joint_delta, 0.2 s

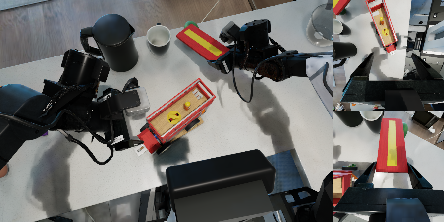R joints 15 115 -74 -8 5 -14, 496 -184 167, 58 29 -76, 47 -88 2, 76. L joints -37 96 -97 58 -12 48, 293 103 323, 4 -51 -86, -99 -11 2, 95. Camera 169 52 816, 26 -5 -96, -18 -98 0

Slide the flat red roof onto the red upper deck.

R505475454569566444459 L500500500500500500501
